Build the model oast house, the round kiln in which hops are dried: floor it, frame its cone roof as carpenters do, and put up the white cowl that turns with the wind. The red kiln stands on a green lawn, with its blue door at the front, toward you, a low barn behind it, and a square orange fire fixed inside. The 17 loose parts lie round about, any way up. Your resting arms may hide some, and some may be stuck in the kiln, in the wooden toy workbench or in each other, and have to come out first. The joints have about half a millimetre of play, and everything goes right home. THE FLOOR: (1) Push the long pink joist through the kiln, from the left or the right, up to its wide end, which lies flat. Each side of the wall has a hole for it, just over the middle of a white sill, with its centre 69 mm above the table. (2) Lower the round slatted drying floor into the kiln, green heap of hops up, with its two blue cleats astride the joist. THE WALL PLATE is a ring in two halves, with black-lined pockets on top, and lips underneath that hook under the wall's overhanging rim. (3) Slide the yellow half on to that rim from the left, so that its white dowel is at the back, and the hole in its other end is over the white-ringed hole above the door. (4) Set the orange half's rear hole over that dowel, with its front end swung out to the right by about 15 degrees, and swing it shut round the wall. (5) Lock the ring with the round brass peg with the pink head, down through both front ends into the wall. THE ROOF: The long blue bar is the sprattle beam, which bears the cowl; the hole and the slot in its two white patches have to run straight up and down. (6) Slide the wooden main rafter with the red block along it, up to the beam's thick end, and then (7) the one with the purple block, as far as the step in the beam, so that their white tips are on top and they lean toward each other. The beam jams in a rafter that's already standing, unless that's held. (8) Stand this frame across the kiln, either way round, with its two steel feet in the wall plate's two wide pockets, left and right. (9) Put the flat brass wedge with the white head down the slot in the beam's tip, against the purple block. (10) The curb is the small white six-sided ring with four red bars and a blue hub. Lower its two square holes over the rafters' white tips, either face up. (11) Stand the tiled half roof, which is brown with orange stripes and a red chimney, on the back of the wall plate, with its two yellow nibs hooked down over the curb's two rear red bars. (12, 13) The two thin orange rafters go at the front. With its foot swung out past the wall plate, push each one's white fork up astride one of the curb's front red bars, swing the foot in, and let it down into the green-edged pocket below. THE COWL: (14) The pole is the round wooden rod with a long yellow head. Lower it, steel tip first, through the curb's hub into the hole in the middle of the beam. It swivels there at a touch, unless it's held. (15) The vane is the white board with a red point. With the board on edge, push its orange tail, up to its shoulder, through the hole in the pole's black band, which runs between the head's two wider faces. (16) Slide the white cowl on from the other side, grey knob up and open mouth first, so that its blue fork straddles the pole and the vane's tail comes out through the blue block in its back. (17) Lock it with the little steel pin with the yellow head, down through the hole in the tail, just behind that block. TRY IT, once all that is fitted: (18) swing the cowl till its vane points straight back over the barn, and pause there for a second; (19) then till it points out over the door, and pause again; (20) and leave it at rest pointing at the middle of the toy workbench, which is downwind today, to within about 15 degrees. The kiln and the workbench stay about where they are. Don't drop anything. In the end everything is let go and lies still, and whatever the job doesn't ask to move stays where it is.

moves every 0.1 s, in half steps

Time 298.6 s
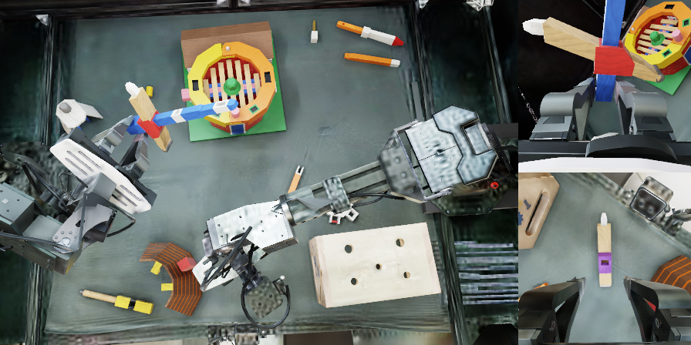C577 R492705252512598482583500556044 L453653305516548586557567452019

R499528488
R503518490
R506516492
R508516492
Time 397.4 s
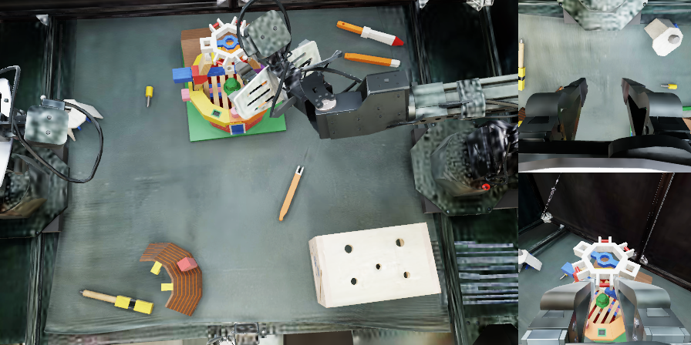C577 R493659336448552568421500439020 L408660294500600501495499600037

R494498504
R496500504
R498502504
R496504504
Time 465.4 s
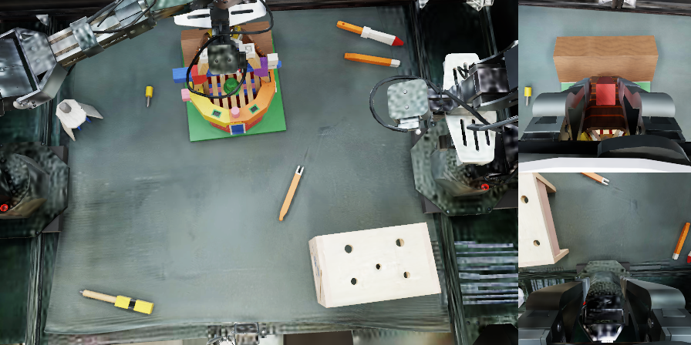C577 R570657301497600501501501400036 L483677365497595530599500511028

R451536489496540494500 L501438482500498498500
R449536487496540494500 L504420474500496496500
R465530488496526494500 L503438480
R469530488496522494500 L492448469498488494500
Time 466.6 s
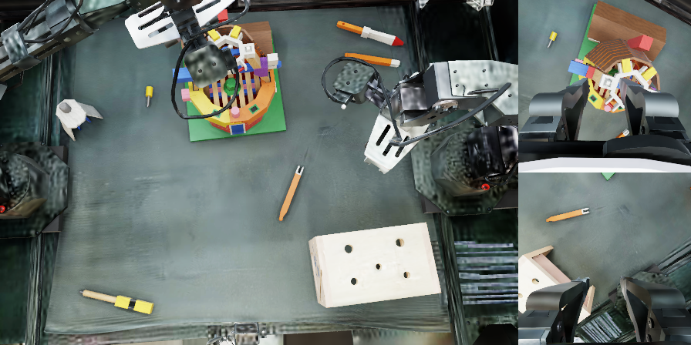C577 R551668299497600501441499419036 L472651343500597524588489545032

R467534488498526496500 L455472441494474492500
R467536488496528496500 L450478439492470492500
R469534488496526496500 L453480445492474492500
R469534488496528496500 L449486445492472494500
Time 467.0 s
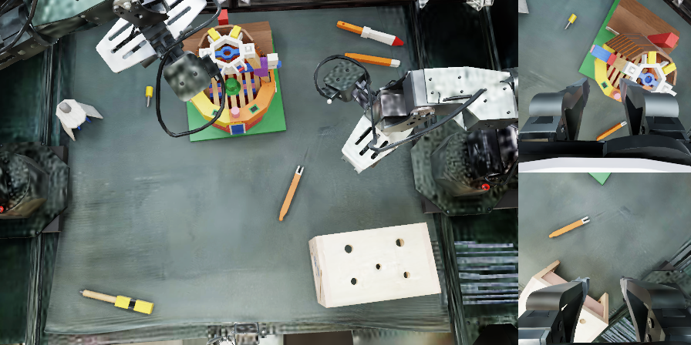C577 R545672299497600501428498431036 L464647333502598520579486560032

R469538488498530494500 L447490443492470494500
R471536488498528496500 L451492447492474496500
R469536486498528496500 L447496447492474496500
R469536488498530496500 L441500448492470498500
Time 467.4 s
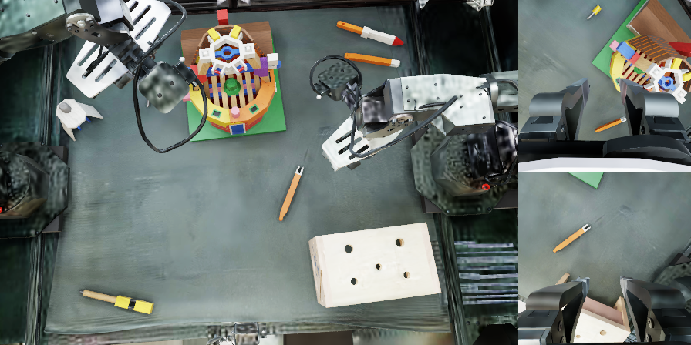C577 R541676298497600501415498447036 L454645324503599517566486574032

R471534488498526496500 L447502451492472498500
R471536490498526498500 L447506451492472498505
R469538488498528498500 L443512451492470498505
R473536488498526498500 L445512455492474498500
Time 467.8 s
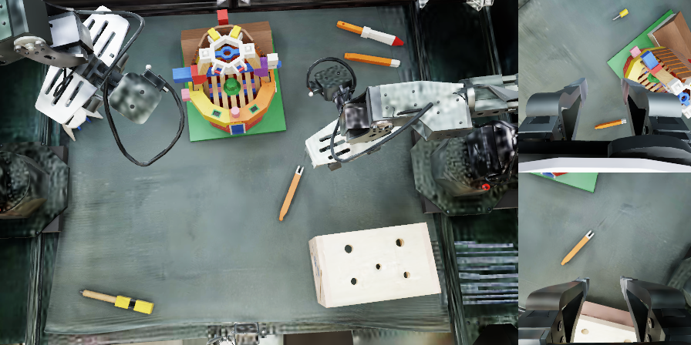C577 R536680297497600501407497463036 L444645315503599513551487585036

R473538488498528496500 L444516457492474500500
R473540488498530496500 L440520458492470500500
R475538488498528496500 L446520461494472500500
R475540488498526496500 L444524461494472502500
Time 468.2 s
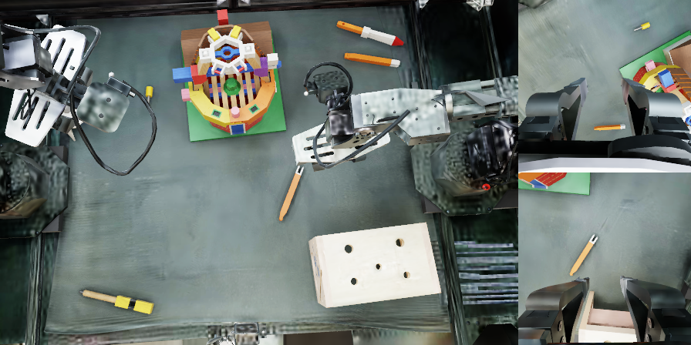C577 R531685297497600501402497481036 L433647308504599510535490593036

R473540488498528498500 L440530460492470504500
R477540489498526498500 L446530465492472504500
R477540489498528498500 L446532465492472504500
R477544491498530496500 L442536465492470504500
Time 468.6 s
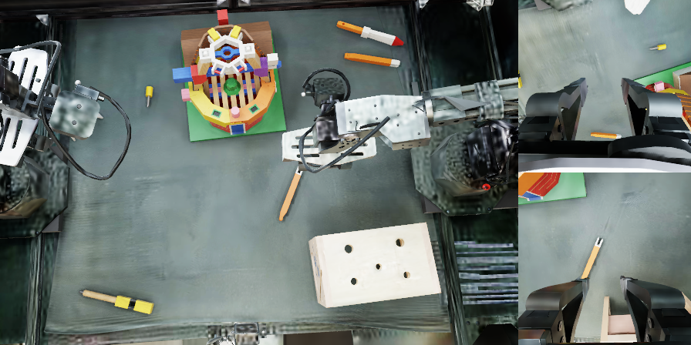C577 R527690296496600501400496500036 L422651301503600506517494598036

R481540489498528496500 L446536469494474504500
R481542489498528496500 L446540471494472504500
R479542489498530498500 L444544471494470506500
R481542489498526498500 L448542473494472506500
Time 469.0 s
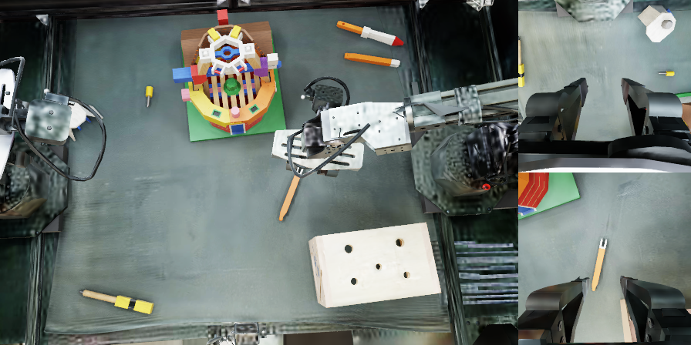C577 R523696296496600501402496520036 L411657296503600502499498600036

R479546489498530498500 L471528484496484506500
R479554491498538496500 L490516493498494506500
R485560489498526496500 L502510498
R494558492498512494500 L504508500
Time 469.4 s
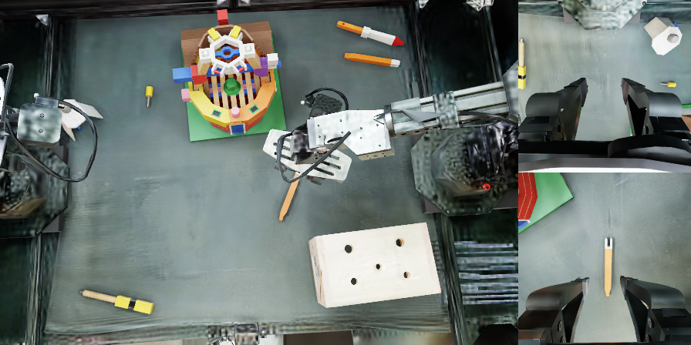C577 R518702296496600501407496537036 L408659295502600501495499600036

R503552490498502494500 L506508500
R511542491498500492500 L506508500
R515538491498500492500 L506506498
R517538491498500492500 L506506498
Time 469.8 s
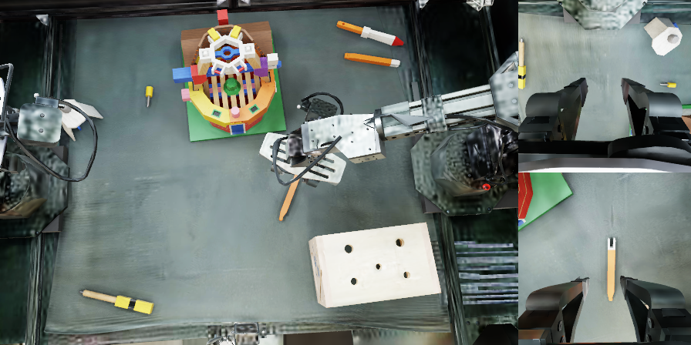C577 R518707296496600501407496538036 L408659295502600501495499600036

R515538491498500492500 L506506500
R515538491498500492500 L506506500
R515536491498500492500 L506506500
R517536491498500492500 L506506500
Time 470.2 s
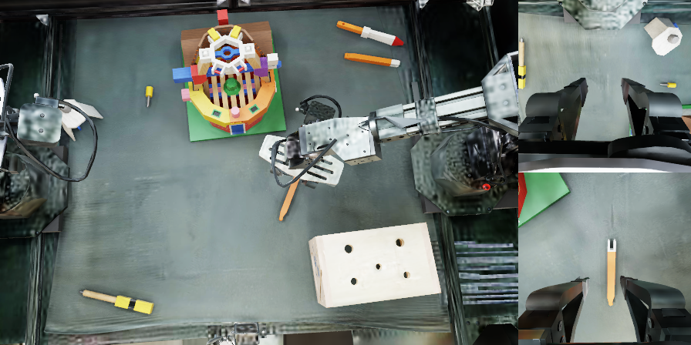C577 R517710296497600501407497538036 L408659295502600501495499600036

R519536491498500492500 L506506500
R519530491498500494500 L506506498
R517522491498500494500 L506506498
R515518491498500494500 L504504500
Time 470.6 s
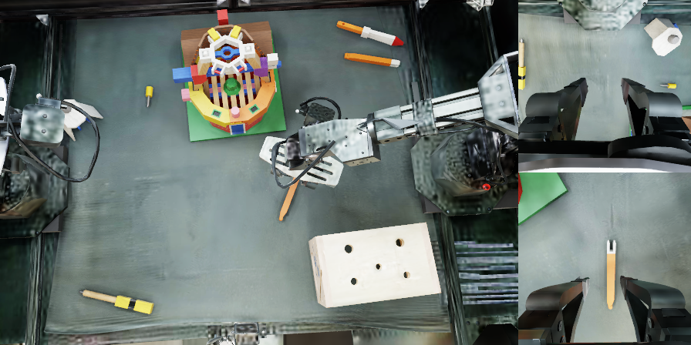C577 R518712296497600501407497538036 L408659294501600501495499600036

R517518491498500494500 L504504500
R517518491498500494500 L504504500
R515518491498500494500 L504504500
R515516491498500494500 L504504500
R515518491498500492500 L504504500
R515516491498500494500
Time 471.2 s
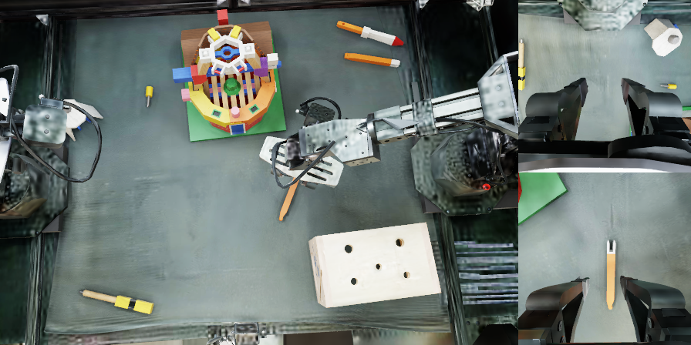C577 R518712296497600501407497538036 L408659294500600501495499600036

R515518491498500494500
R513516491498500494500
R515516491498500494500
R515516491498500494500
R515516491498500494500
R517516491498500494500
R514532493498500494500
R514544493498500494500
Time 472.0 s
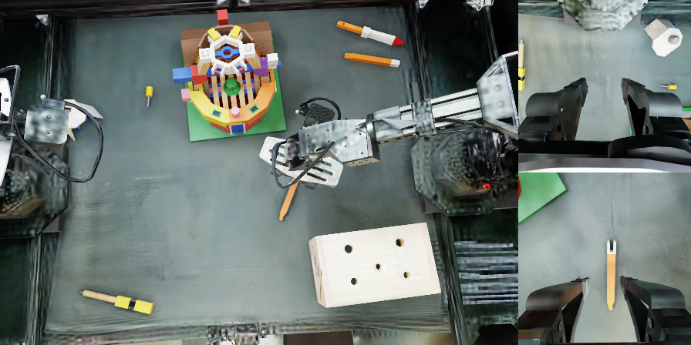C577 R518713296496600501407496538036 L408660294500600501495499600036

R516540493498500492500
R516540493498500492500
R517540491498500494500
R517542491498500494500
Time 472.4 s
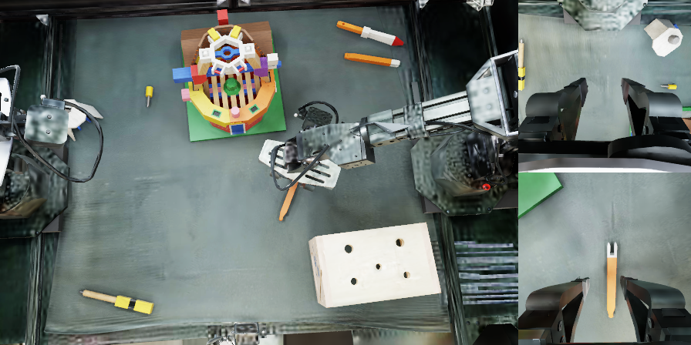C577 R517717296497600500407497538036 L408660294500600501495499600036

R518534493498500494500
R518532493498500494500
R518532493498500492500
R518534493498500492500
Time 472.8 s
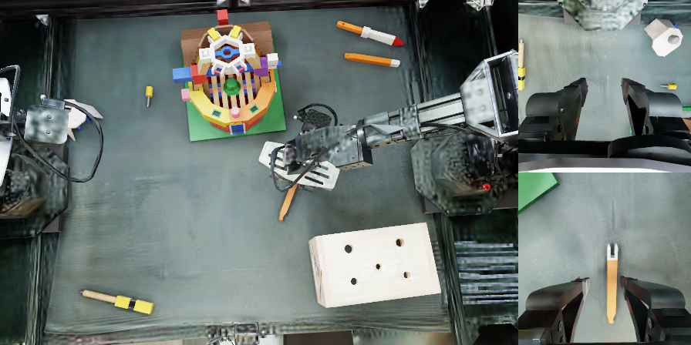C577 R517720296497600500407497538036 L408660294500600501495499600036

R518536493500500492500
R516534493500500494500
R518528493498500494500
R519522491498500494500
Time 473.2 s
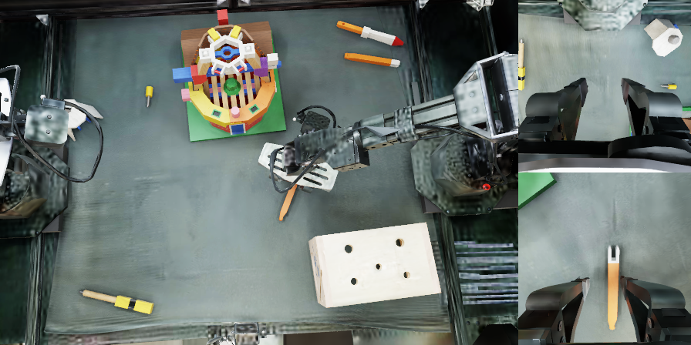C577 R517722296496600501408497538036 L408660294500600501495499600036

R521518491498500492500
R518518493498500492500
R518518493498500492500
R516516493498500494500
R517516491498500494500
R517516491498500494500
R519516491498500494500
R518516493500500494500
R518516493500500494500
R516516493498498494500
R516516493498498494500
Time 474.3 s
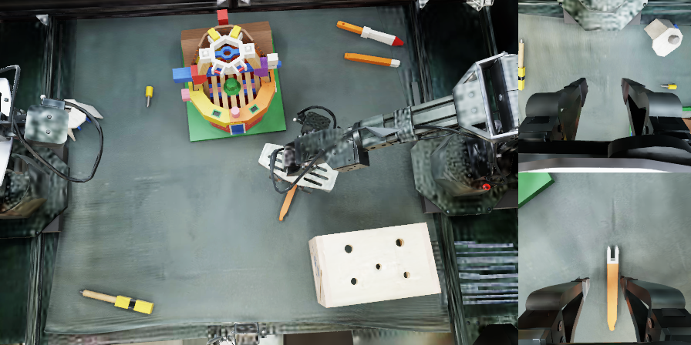C577 R517722296497600501408497538036 L408660294500600501495499600036

R518516493498500494500
R518516493498500494500
R518516493498500494500
R518516493498500494500
R519516491498498494500
R519516491498498494500
R518516493500500494500
R518516493500500494500
R518514493498500494500
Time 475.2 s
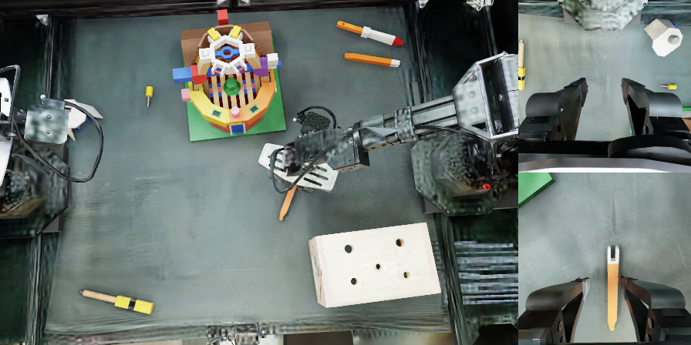C577 R517722296497600501408497538036 L408660294500600501495499600036

R518516493498500492500
R518514493498500494500
R518516493498500494500
R516514493498498494500
R516514493498498494500
R516514493498500494500
R516514493500500494500
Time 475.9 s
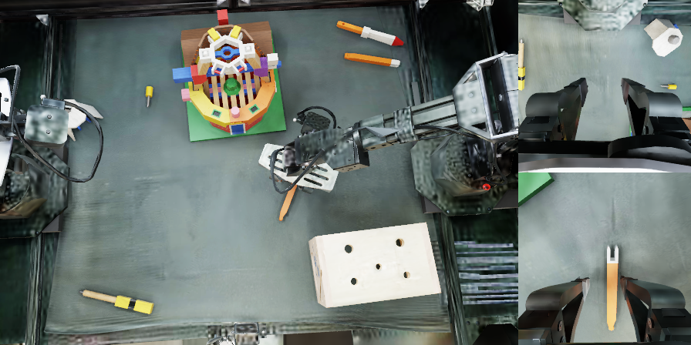C577 R517722295497600500408497538036 L408660294500600501495499600036

R516514493500500494500
R516514493498500494500
R516514493498500494500
R516514493498500494500
R516514493498500494500
R516514493498500494500
R516514493498500494500
R517514491498498494500
R519516491498498494500
R516514493500500494500
R516514493500500494500
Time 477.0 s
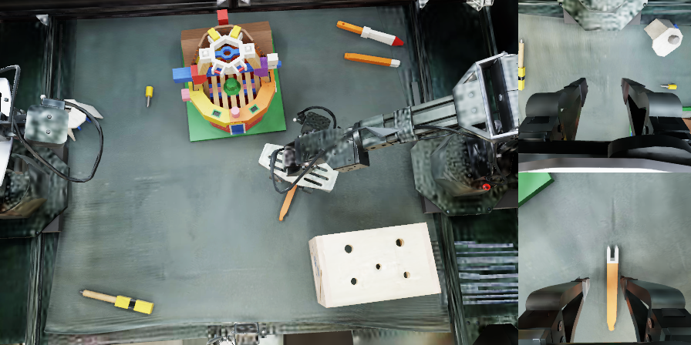C577 R517722296497600501408497538036 L408660294500600501495499600036

R523520491498500494500
R527522490498500494500
R529524488498500494500
R525520487498498494500
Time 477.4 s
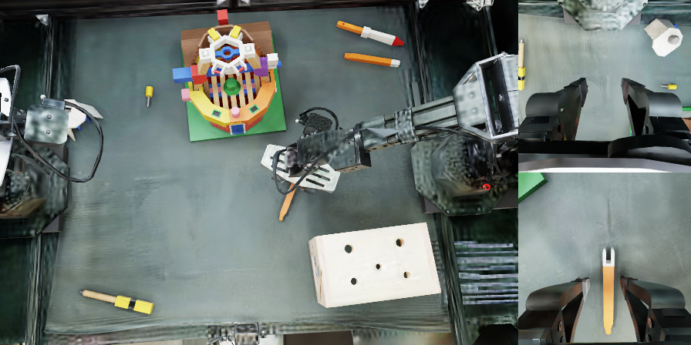C577 R519724295497600501408497538036 L408660294500600501495499600036

R521518489498500494500
R519516491498500494500
R518514493
R516512493498500494500
R512510493500500494500
R512508495
R508508496
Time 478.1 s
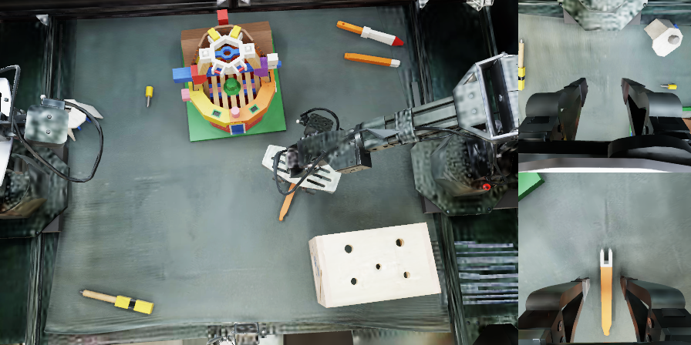C577 R519724295498600501408498538036 L408660294500600501495499600036

R504506494
R502504494
R506506494
R506508494
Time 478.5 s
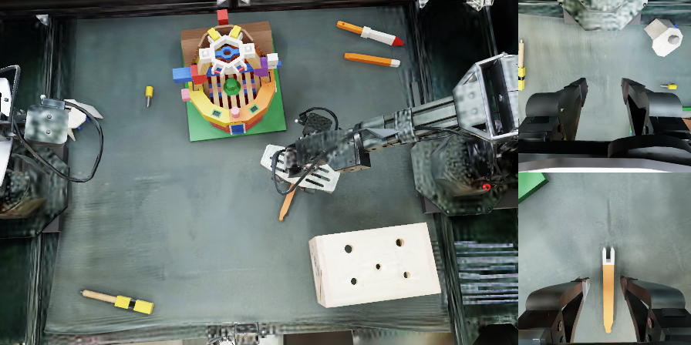C577 R519723295498600501408498538036 L408660294500600501495499600036

R508510494
R508510494
R508510494
R508510494
R508510494
R508510494
R510512495
R508510494
R508510494
R508508494
R508510496
R508508494
R508508494
R508510494
R508510496
R508508494
R508508494
R506506496
R502502500
R504504498
R504506496
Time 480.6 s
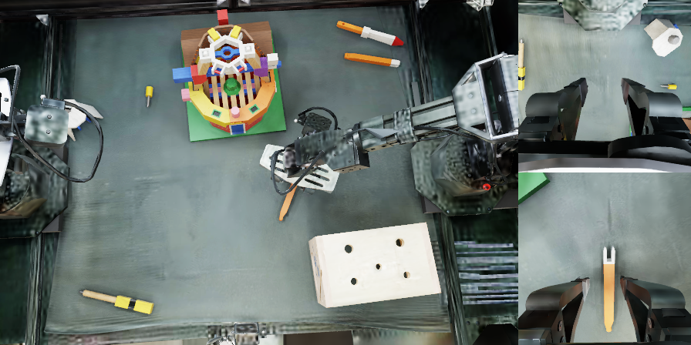C577 R518723295498600501408498538036 L408660294500600501495499600036

R504508496
R504506498
R506506496
R506506496
R504508496
R506508496
R506508496
R506508496
R508510496
R508510496
R508510496
R510510495
R510510495
R510510495
R510510497
R512510497
R512510497
R512510495
R512510497
R512510497
R512510497
R512510497
R512510497
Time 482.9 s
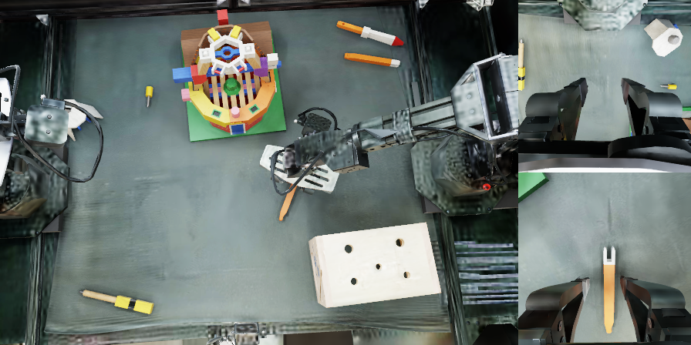C577 R519724295499600501408498538036 L408660295500600501495499600036

R510508497
R506506496
R504502498
hold
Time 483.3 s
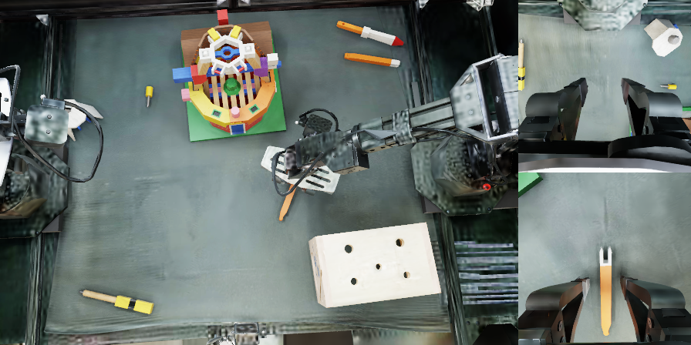C577 R519724295499600501408499538036 L408660295500600501495499600036

R502500500500500500464
R502500500500500500464
R502500500500500500478
R502500500500500500489
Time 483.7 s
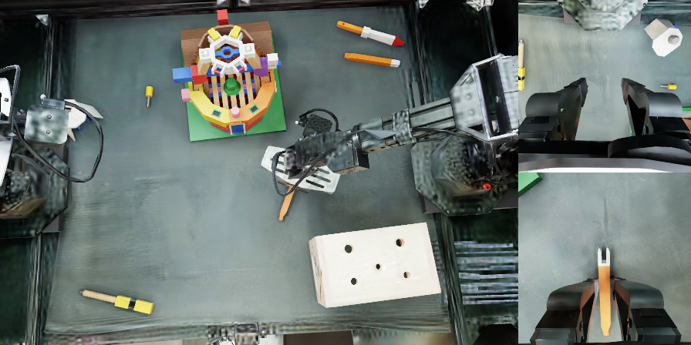C577 R519724295499600501408499538012 L408660295500600501495499600036

R502500500500500500489
R502500500500500500489
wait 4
R500482500
R500466500
R500444500
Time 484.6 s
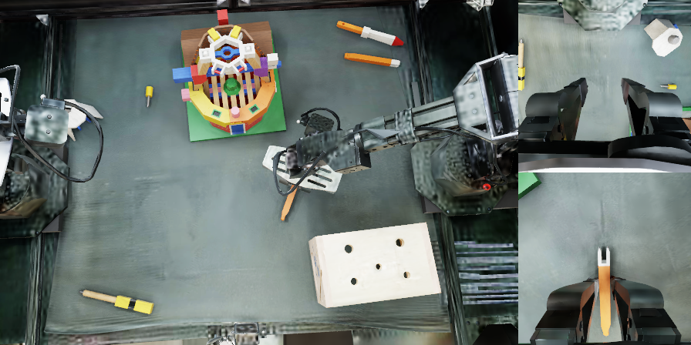C577 R521722295501600501408501538012 L408660295500600501495499600036

R494430500
R490438495495492512490
R488452491493484522490
R491474489494478530490
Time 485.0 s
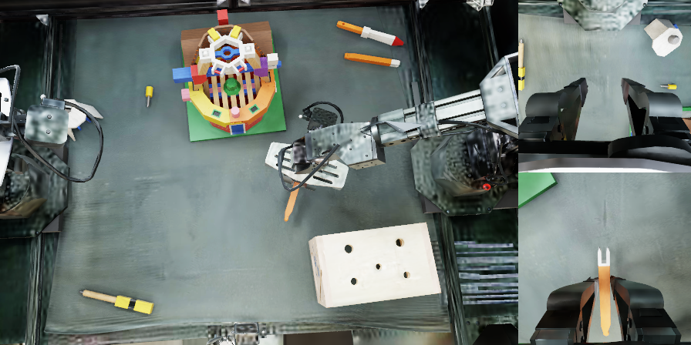C577 R520714294494600498405495532012 L408660295500600501495499600036

R495492490494476534490
R491498489496474538490
R488498491498476538490
R484494497502476540490
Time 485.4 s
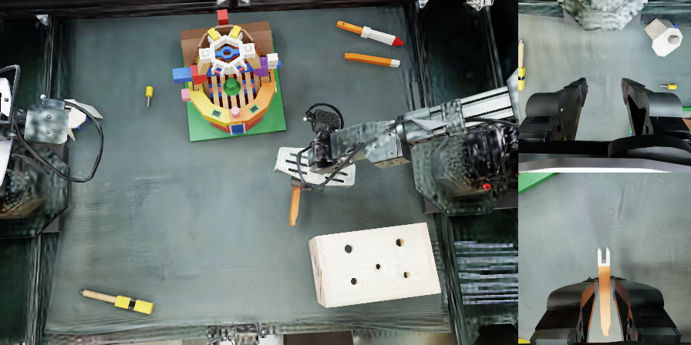C577 R520715292475596494404476516012 L408660295500600501495499600036

R480490499504478540490
R476486503506478540490
R472484504508480539490
R469478510512482539490
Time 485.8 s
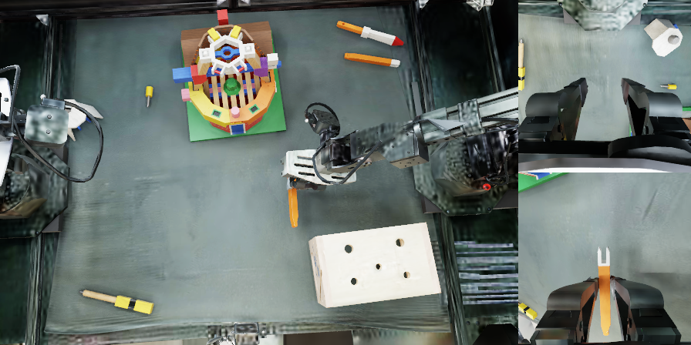C577 R517713292455589492411454501012 L408660295500600501495499600036

R467476514514484541490
R463472518518484541490
R461468522520486539490
R458466526522488537490
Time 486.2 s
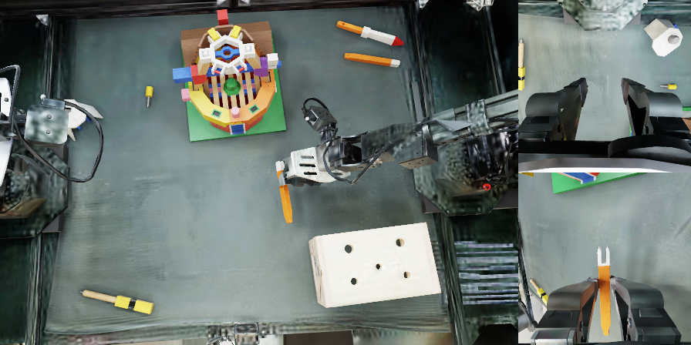C577 R511710294436577495424436487012 L408660295500600501495499600036

R458462528524490537490
R456460531528492538490
R454460533528494536490
R452458535528498534490
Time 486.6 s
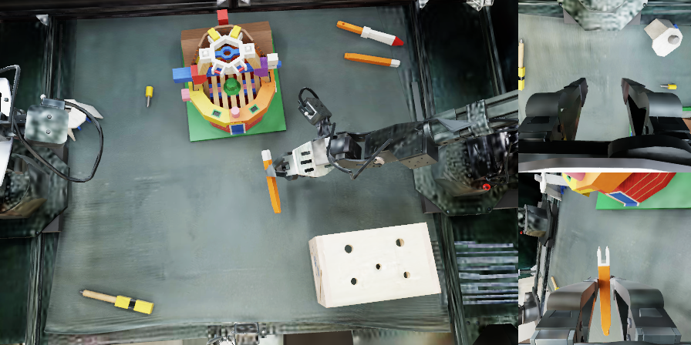C577 R505704297423563501439426472012 L408660295500600501495499600036

R452462535530498532490
R452462539532500530490
R448458539534502530490
R445456543536504530490
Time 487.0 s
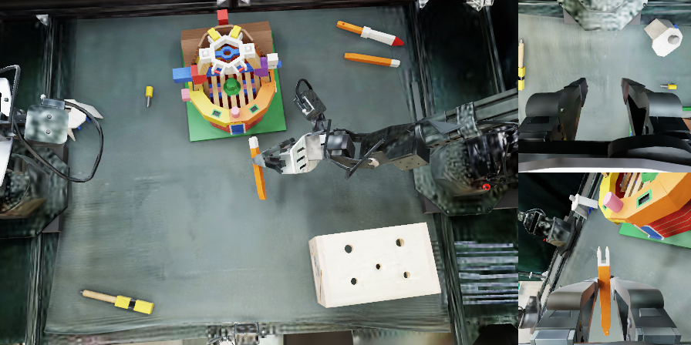C577 R497697303412546511454424454012 L408660295500600501495499600036

R441452543536504530490
R441450543536506528490
R443452545536508528490
R443452547539510526490
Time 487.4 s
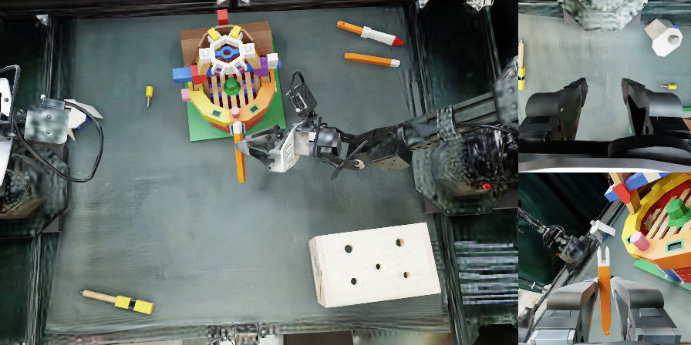C577 R489691309407529521464430438012 L408660295500600501495499600036

R443454547539512526490
R445458545539514524490
R447460545539516522490
R451464547537518520490
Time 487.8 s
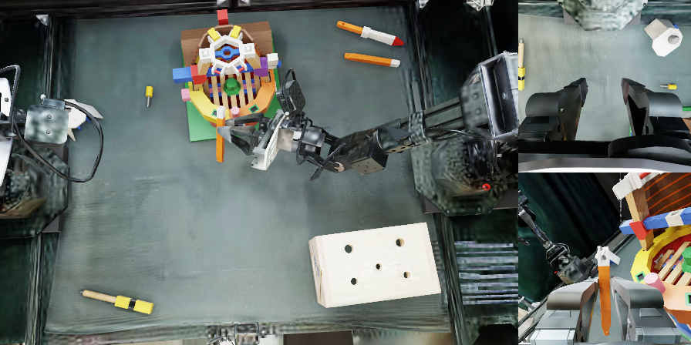C577 R481685316406511532467442425012 L408660295500600501495499600036

R457466548533516518490
R470476536523512513490
R486480535512508509490
R496482534506504506490
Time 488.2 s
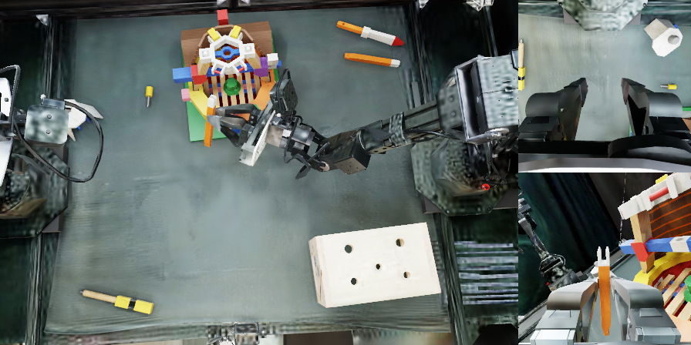C577 R477683321408502538466450420012 L408660295500600501495499600036

R502482536502504504490
R501484524
R503486518
R503484516
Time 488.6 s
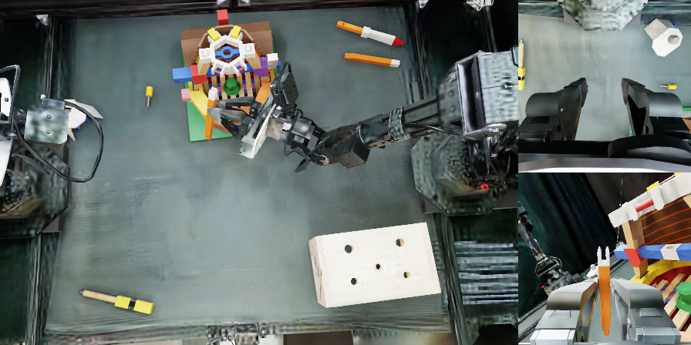C577 R477683324408502539465450420012 L408660295500600501495499600036

R505482522
R507478524
R507480524
R505482518
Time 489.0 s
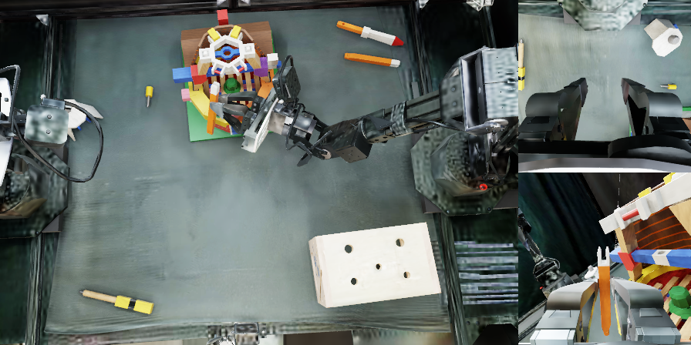C577 R478683327408502539465450420012 L408660295500600501495499600036

R503482514
R501482510
R502482508
R500482508
R500484508
R500482508
R500482508
